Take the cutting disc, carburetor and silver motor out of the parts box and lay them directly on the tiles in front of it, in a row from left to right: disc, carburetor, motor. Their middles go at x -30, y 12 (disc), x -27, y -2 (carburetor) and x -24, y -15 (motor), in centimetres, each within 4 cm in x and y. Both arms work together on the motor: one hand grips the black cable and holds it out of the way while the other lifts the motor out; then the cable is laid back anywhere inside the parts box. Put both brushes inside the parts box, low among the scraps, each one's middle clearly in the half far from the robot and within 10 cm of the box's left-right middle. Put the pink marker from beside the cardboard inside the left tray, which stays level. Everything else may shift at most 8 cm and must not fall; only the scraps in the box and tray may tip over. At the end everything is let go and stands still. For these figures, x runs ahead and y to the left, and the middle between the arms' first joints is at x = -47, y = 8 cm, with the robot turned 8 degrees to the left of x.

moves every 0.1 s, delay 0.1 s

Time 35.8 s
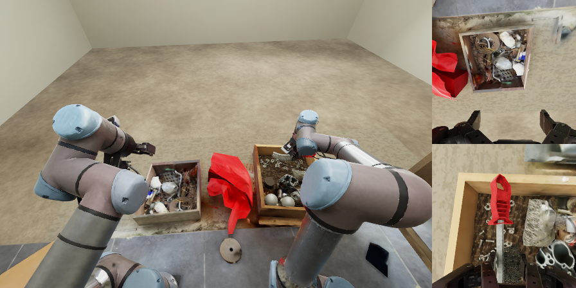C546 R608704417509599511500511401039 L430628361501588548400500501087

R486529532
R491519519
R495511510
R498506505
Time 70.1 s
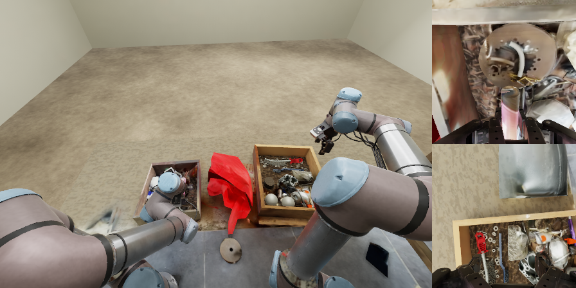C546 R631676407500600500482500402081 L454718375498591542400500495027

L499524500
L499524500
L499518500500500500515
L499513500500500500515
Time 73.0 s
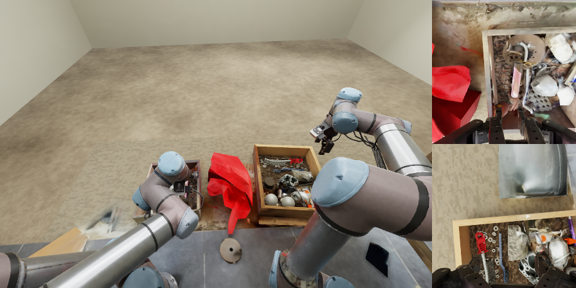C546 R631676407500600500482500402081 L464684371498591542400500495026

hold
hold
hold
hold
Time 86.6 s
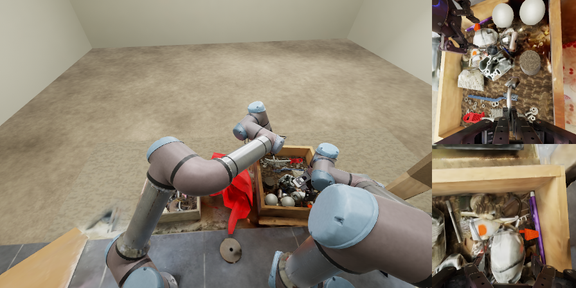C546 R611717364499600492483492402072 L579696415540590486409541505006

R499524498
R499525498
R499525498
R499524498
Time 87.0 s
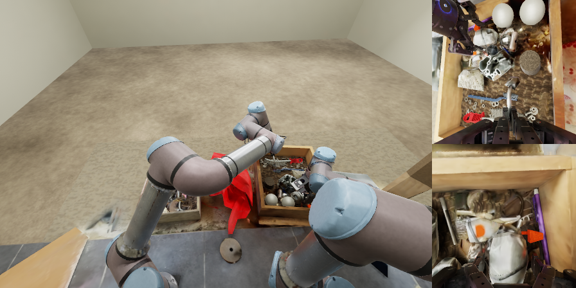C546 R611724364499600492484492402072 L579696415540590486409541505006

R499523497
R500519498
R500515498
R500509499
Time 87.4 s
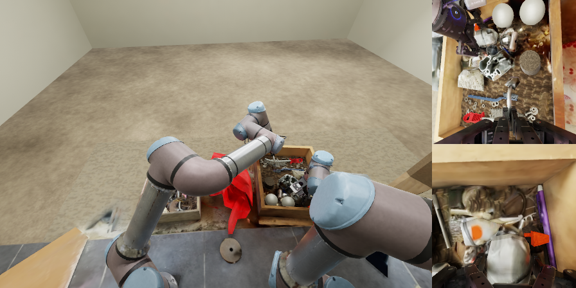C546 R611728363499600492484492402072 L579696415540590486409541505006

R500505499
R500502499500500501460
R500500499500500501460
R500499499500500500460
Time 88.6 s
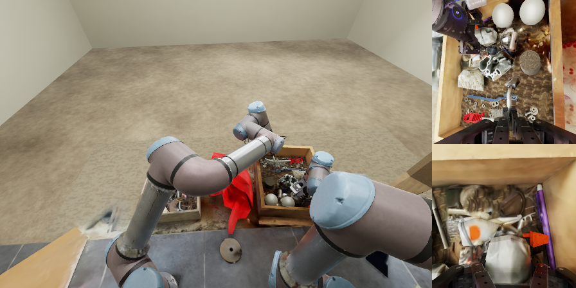C546 R610727363498600492484491402059 L579696415540590486409541505006

R501438501
R501432500
R500430500
R500446500
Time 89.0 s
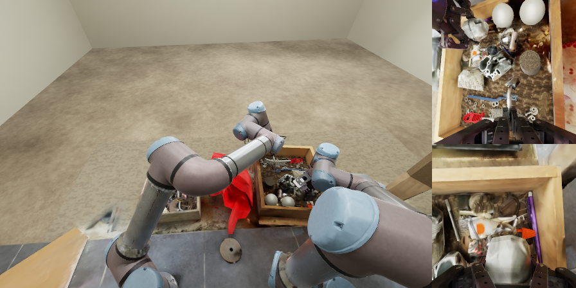C546 R611714363498600492484491402059 L579696415540590486409541505006

R500462500
R500478500
R501489500
R501494500
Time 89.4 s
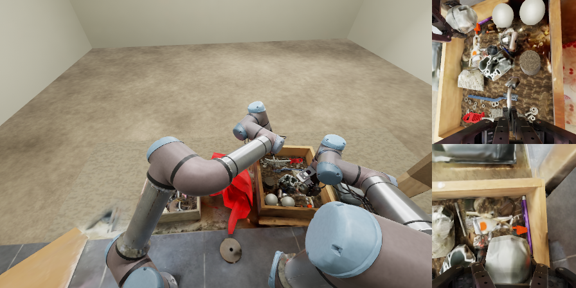C546 R611703363498600492484491402059 L579696415540590486409541505006

R501497500
hold
hold
hold
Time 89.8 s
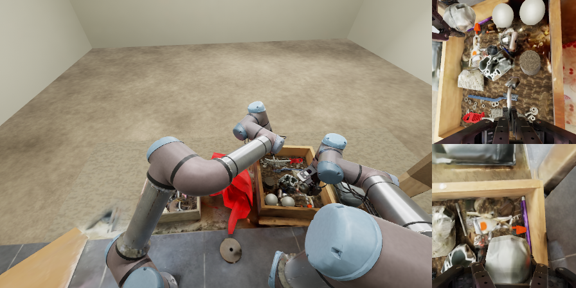C546 R611702363498600492484491402059 L579696415540590486409541505006

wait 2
R498500496
R493497482
R485494463500501500490
R476493439
R468495418499502500490
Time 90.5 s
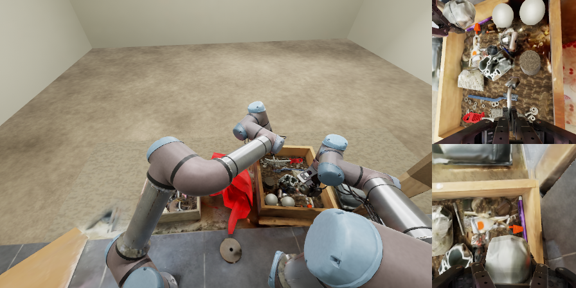C546 R609701359499600492484492402059 L579696415540590486409541505006

R460501403499503500490
R456511394499503500490
R453522393499503500490
R454531398500503500490
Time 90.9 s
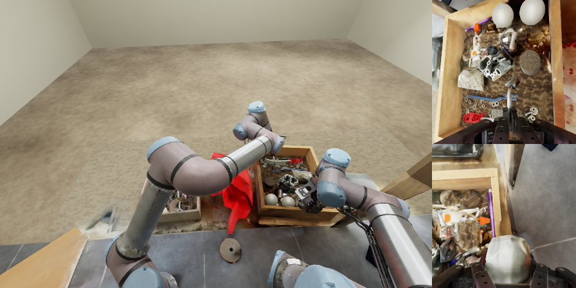C546 R600700338499600492482491402059 L579696415540590486409541505006

R458537409500503500490
R465538425
R474532445
R483523465
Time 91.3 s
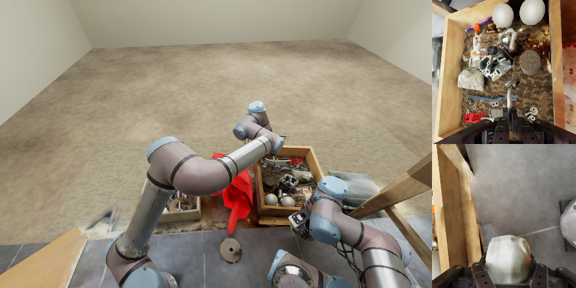C546 R590707316499600492480492402059 L579696415540590486409541505006

R490515479
R495509489
R497505494
R498503497
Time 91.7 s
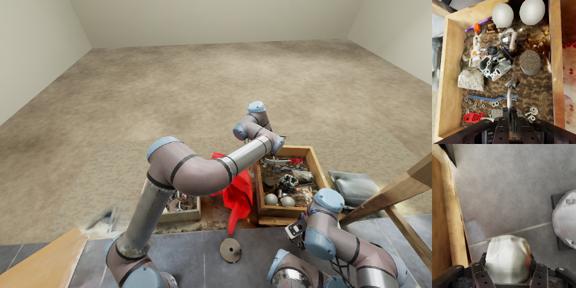C546 R587712310499600492479492403059 L579696415540590486409541505006

R499502498
R499501499
hold
hold
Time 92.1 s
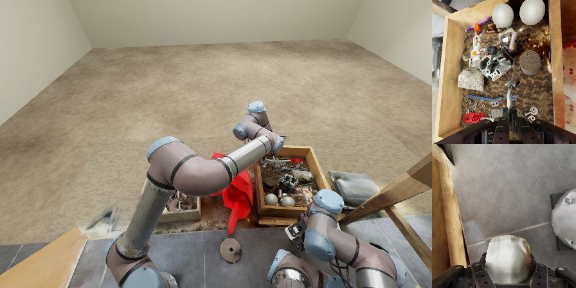C546 R586712309498600492479492403059 L579696415540590486409541505006

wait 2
R500506500
R500512500
R500518500
R500522500
R500523500
R500524500
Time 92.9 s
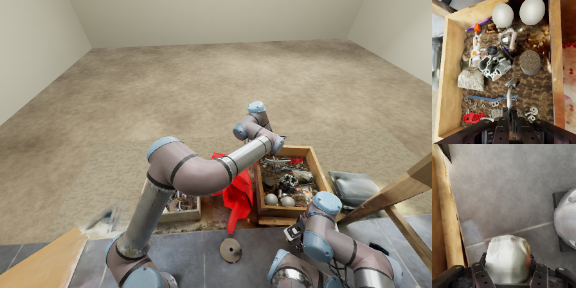C546 R586716309498600492479491403059 L579696415540590486409541505006

R500525500
R500522501
R500522501
R501523500
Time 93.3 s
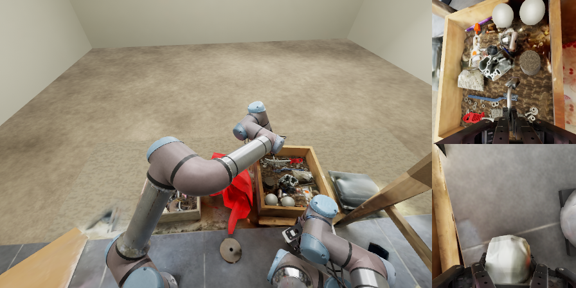C546 R586722309498600492479491403059 L579696415540590486409541505006

R501520500
R501515500500501500521
R501509500500501500521
R500505500500500500521
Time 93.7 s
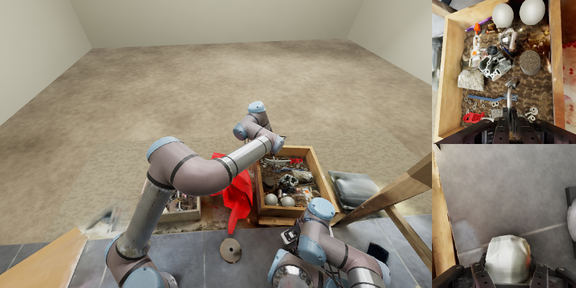C546 R586726309498600491479491403059 L579696415540590486409541505006

R500502500500500500521
R500501501500500500521
R500501500500500500507
hold
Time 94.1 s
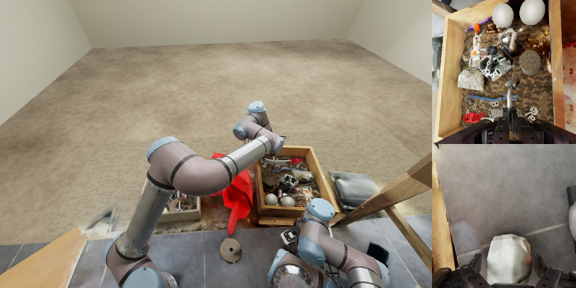C546 R586727309498600491479491403080 L579696415540590486409541505006

hold
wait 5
R500477500
R500455501
R501433501500500500494
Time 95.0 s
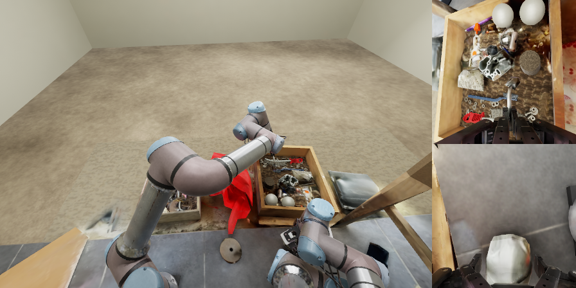C546 R586725309498600491479491403080 L579696415540590486409541505006

R500418501500500500494
R500433500500500500494
R500452499
R499472499
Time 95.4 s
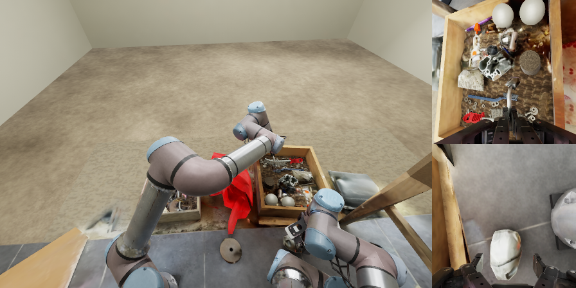C546 R587710309498600491479491403075 L579696415540590486409541505006

R500485500
R500493500
R500496500
hold
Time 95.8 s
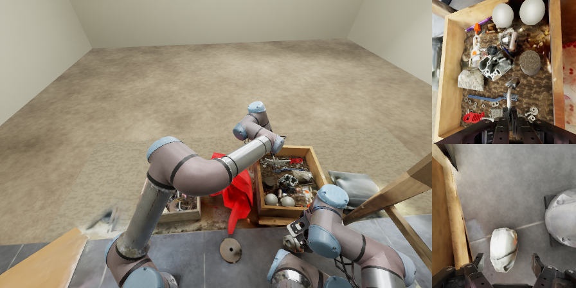C546 R586705309498600491479491403074 L579696415540590486409541505006

hold
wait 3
L500506500501500505493
L500513500502500510493
L500518500503501515493
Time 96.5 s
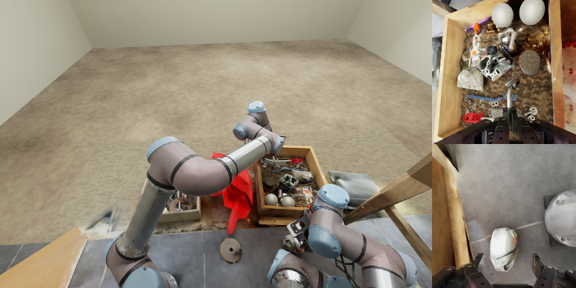C546 R586704309498600491479491403074 L579696415539591487409540505006

L500517500503501514493
L499519500503501516493
L499520500503501517493
L499522500503501518493
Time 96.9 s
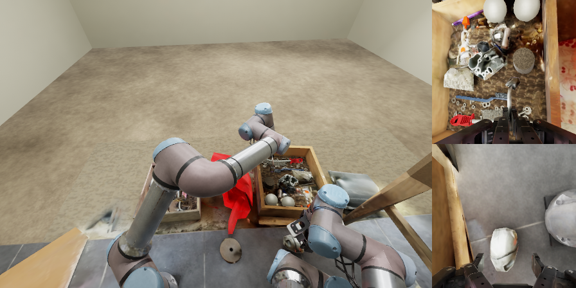C546 R586705309498600491479491403074 L579700415528595489404529506006

L499519500503500516493
L499520500503500516493
L499520500503500517493
L499522500504501518493
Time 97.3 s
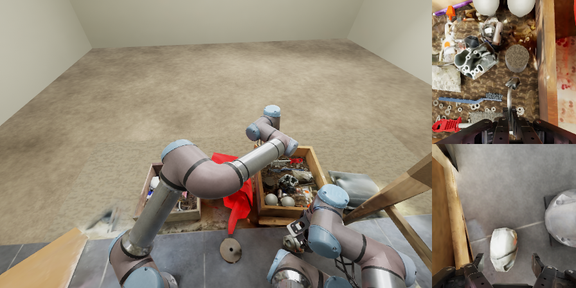C546 R586705309498600491479491403074 L579705415514599491401515507006

L499519500503501516493
L499519500503501516493
L499520500503501517493
L499521501503501518493
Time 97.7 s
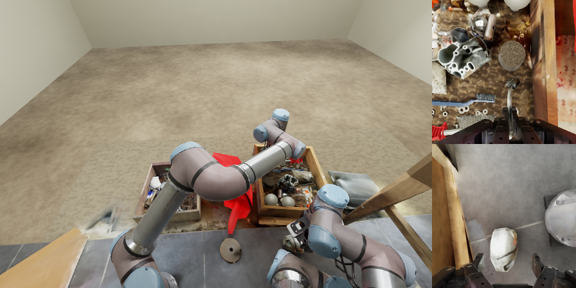C546 R586705309498600491479491403074 L578711416499600495400499508006

L499518501503501516493
L500518503502500511493
L500518505502500507493
L501520507501500504493
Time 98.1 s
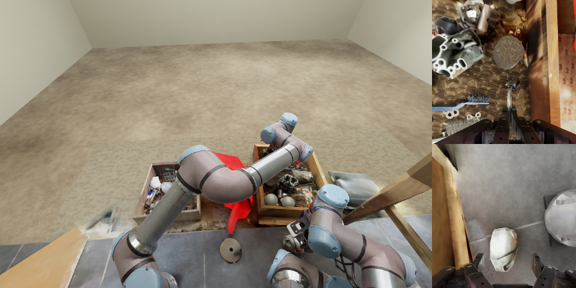C546 R586705309498600491479491403074 L578715416487599497401487508006

L500518507
L501519508
L501519510
L500520511
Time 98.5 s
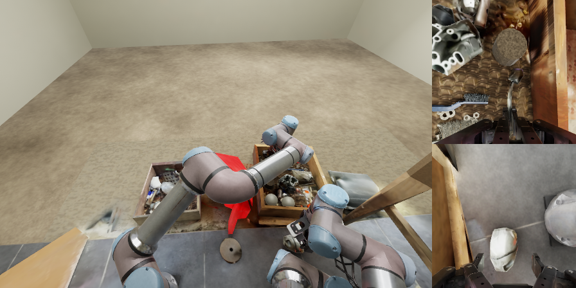C546 R586705309498600491479491403074 L578720418485599498401485508006

L500517510
L500518511
L500519511
L500520512
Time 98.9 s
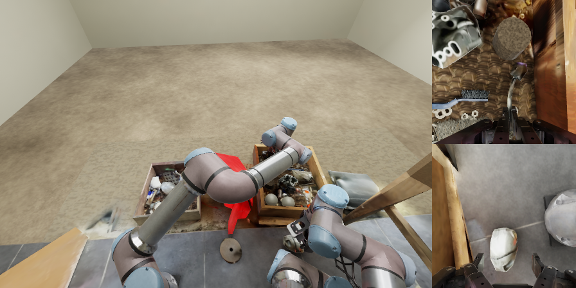C546 R586705309498600491479491403074 L579724420485599498401485508006

L500518510
L500513508500500500517
L500508505500500500517
L500504503500500500517
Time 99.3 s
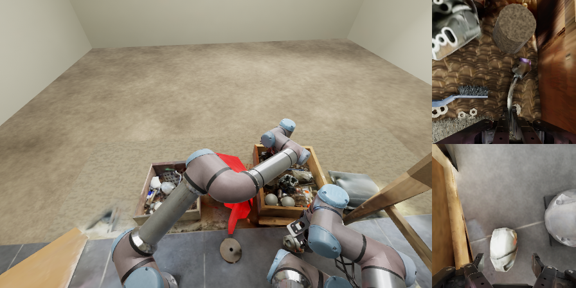C546 R586705309498600491479491403074 L579728422485599497401485508006

L500502502500500500517
L500501501500500500509
hold
hold
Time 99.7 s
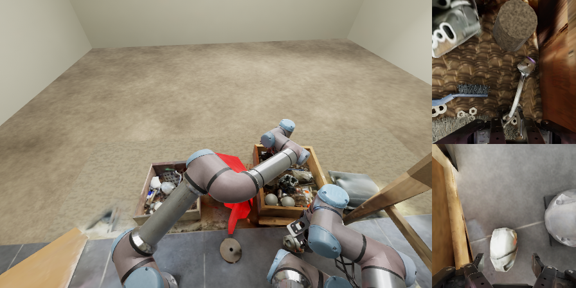C546 R586705309498600491479491403074 L579729423485599498401485508023

hold
hold
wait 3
L500477500
L500455500
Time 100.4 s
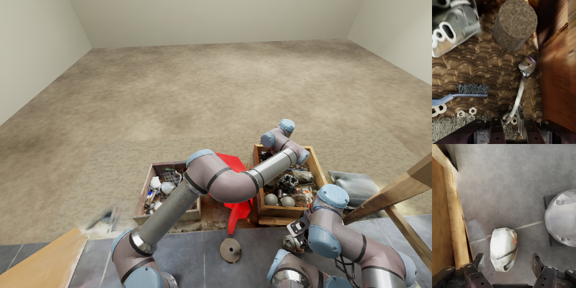C546 R586705309498600491479491403074 L579729423485599497401485508023

L495435499500498498500
L490420498500496496500
L477418494499491491508
L466420490497486487508
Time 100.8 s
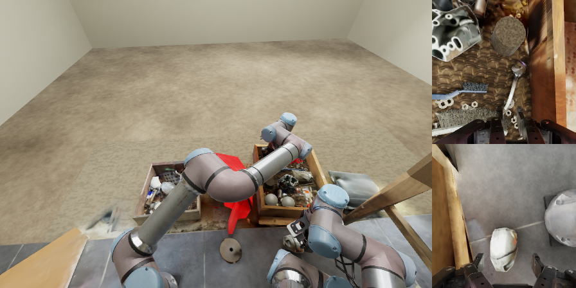C546 R586705309498600491479491403074 L578716423486599497401486507023

L456423487496482484514
L450426485496479482514
L460444488497483485513
L458444488497483485511
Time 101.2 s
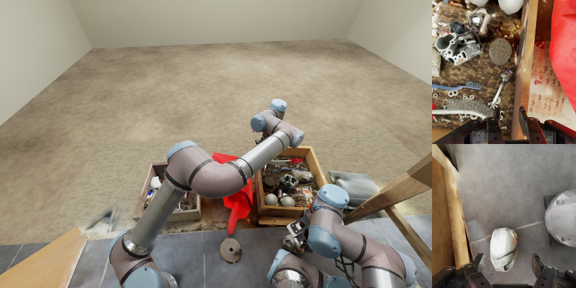C546 R586705309498600491479491403074 L568698420498600493400498494033

L456444487497482484507
L451439486496481483511
L447434485496479481507
L445431484495478481511
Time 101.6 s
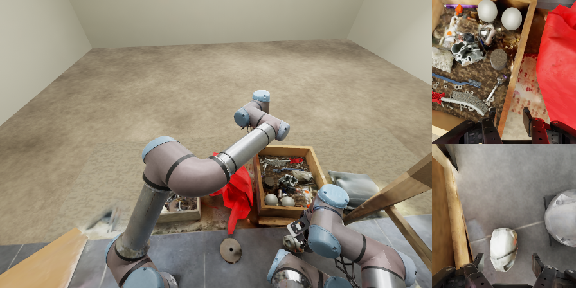C546 R586705309498600491479491403074 L558685418512599490403510479043

L444430484495477480511
L457446488496483485513
L457445488497483485511
L456444488497482484507
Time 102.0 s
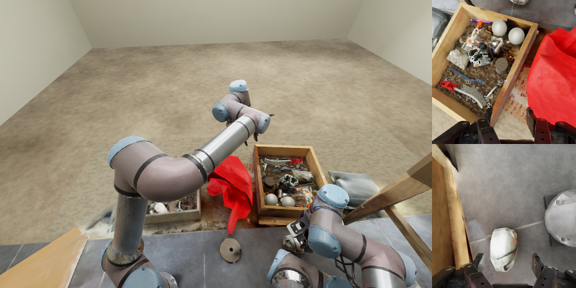C546 R586705309498600491479491403074 L545670415528595490410523462053

L465456490498486487506
L475467492498490491500
L485480495499494494500
L493489497499497497500
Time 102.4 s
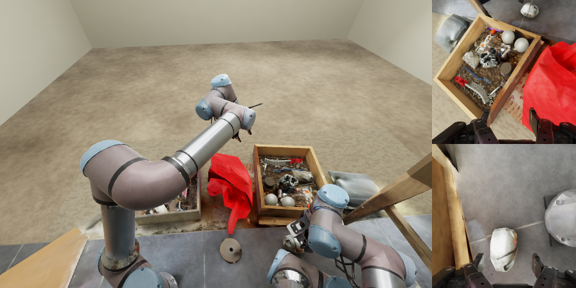C546 R586705309498600491479491403074 L536659413539592492418531451059

L497494498
L499496499
L500498499
L500499500
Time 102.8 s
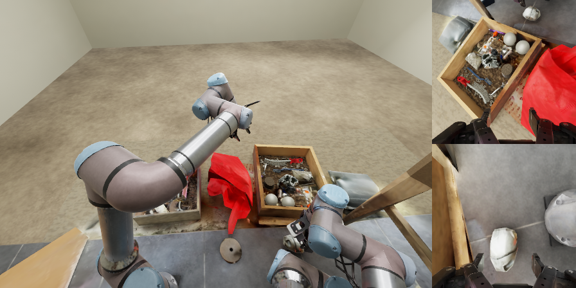C546 R586705309498600491479491403074 L535657412541591492420532449059

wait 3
R500500501
R501499503500503500500
R501498506500506499500
R502497510501510499500
R503495514501514499500
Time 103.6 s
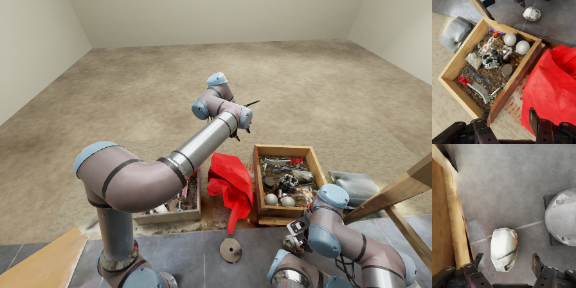C546 R587705310498600491477491403074 L535657412541591492420532449059

R504494518501517498500
R505493522501521498500
R506492526501525498500
R506492530501528498500
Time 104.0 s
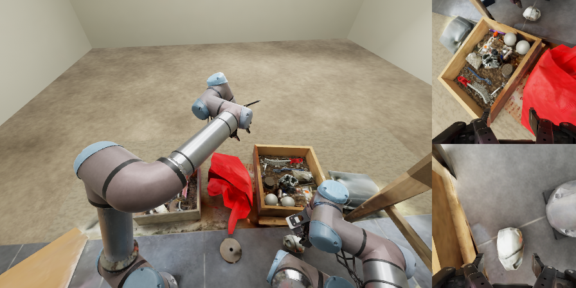C546 R588703313499600492464492407074 L535657412541591492420532449059

R507492533501531498500
R507493537501534497500
R506494540502536497500
R506495543502538497500
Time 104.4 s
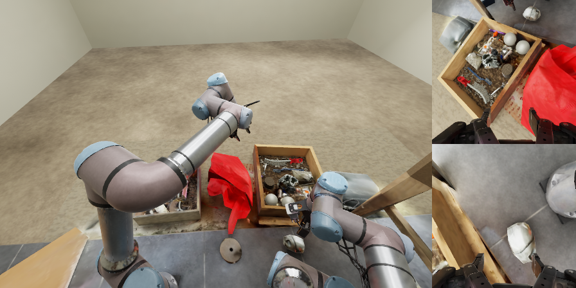C546 R589701321499600493442494419074 L535657412541591492420532449059

R505497545502539497500
R505499547502540498500
R504501549502541498500
R503503550502541498500
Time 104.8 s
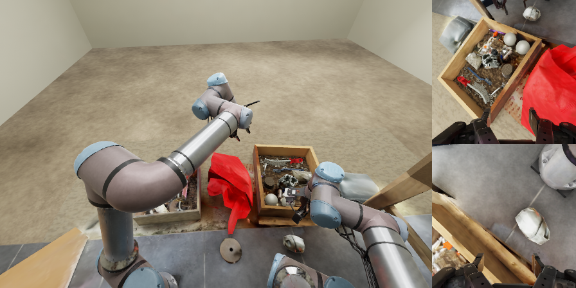C546 R591701331500600495419497442074 L535657412541591492420532449059

R502504550502541498500
R500506550502541498500
R499508549502540499500
R498510548502539499500
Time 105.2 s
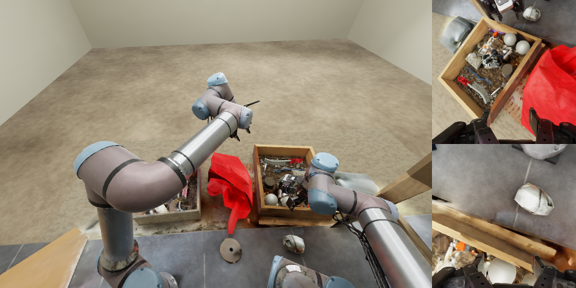C546 R592701343500600497404499472074 L535657412541591492420532449059

R497511546502537499500
R497512544502535500500
R496513541501533500500
R496513538501530500500
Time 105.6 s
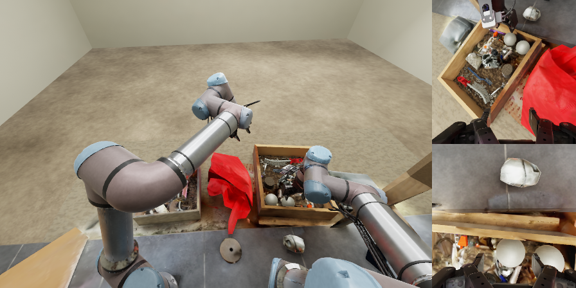C546 R592704354500600498400500504074 L535657412541591492420532449059

R495513534501527500500
R495512530501524500500
R496511525501520500500
R496509520501516500500
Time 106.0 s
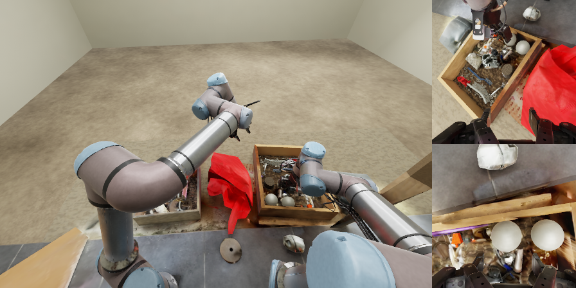C546 R591707363500600499404500529074 L535657412541591492420532449059

R497506514501511500500
R498504509500507500500
R499502506500504500500
R499501503
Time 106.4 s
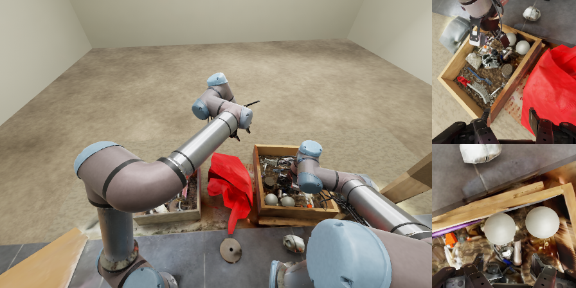C546 R590709366500600500407500537074 L535657412541591492420532449059

R500501502
hold
hold
hold
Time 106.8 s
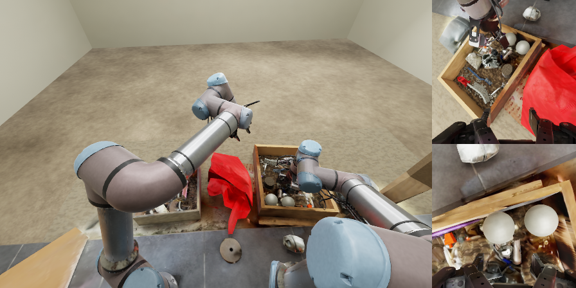C546 R590709367500600500408500538074 L535657412541591492420532449059

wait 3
R501500504495500502500
R502500509489499504500
R502506510487499505500
R502512510486499506500
R501516508487499505500
R501520504490499504500
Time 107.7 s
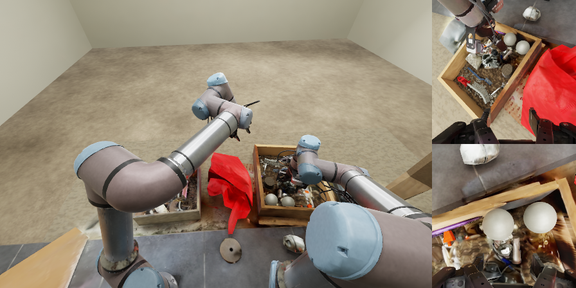C546 R590710369496599491407500538074 L535657412541591492420532449059

R500522501494499502500
R499523498496500501500
R499524497
R499525496
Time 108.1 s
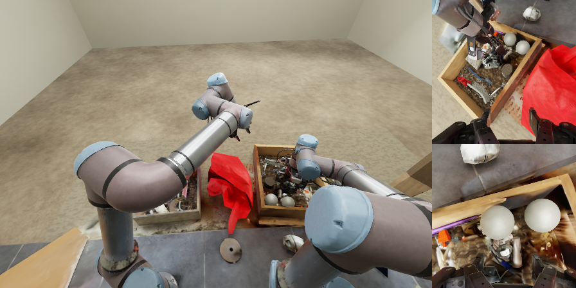C546 R591715370494599484407500537074 L535657412541591492420532449059

R498524495
R498524495
R498524495
R498524495
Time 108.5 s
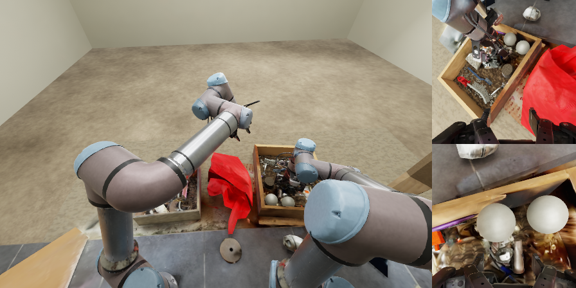C546 R590720369494598484407500537074 L535657412541591492420532449059

R498525495
R499524495
R499523494
R499523495
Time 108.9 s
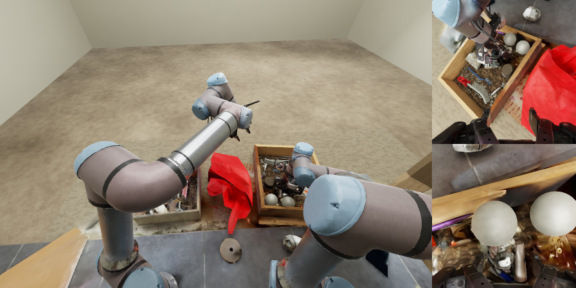C546 R590726369494598484407500537074 L535657412541591492420532449059

R499518495
R499514496
R499508497
R500504498
